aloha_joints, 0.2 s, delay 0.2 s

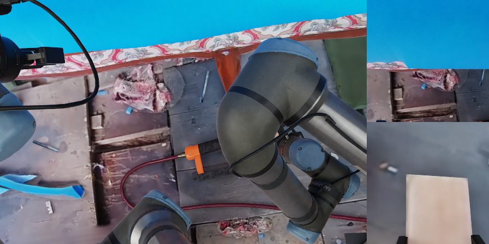R joints -36 -156 -143 52 77 27, 385 -99 28, 43 18 -89, 41 -91 1, 54. L joints -46 -55 -109 -85 71 39, 381 365 654, 49 0 -87, 1 -100 0, 87. Camera -1 -11 1228, 37 16 -92, -2 -98 -18
[-0.801, -0.953, -1.905, -1.481, 1.247, 0.688, 0.99, -0.621, -2.720, -2.502, 0.911, 1.351, 0.469, 0.62]

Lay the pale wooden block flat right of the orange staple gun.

[-0.801, -0.953, -1.905, -1.481, 1.247, 0.688, 0.99, -0.618, -2.737, -2.496, 0.919, 1.347, 0.479, 0.16]
